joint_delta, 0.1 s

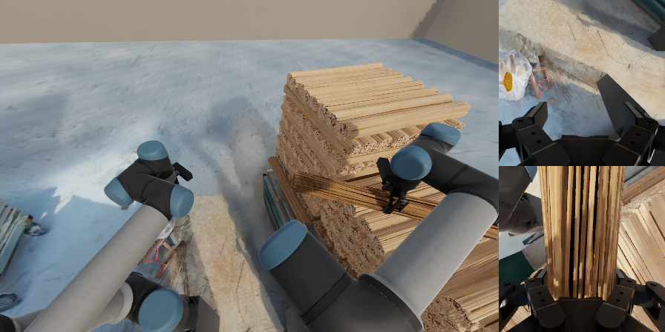R joints -238 -116 105 -75 -93 -129, 253 -475 1119, -8 4 -100, 94 -33 -9, 67. L joints -204 -116 117 -90 -90 18, 332 299 1043, -2 2 -100, -68 -74 0, 85. Camera -94 27 1697, 69 -3 -72, -5 -100 0

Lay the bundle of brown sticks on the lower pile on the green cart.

R422565460467493375460
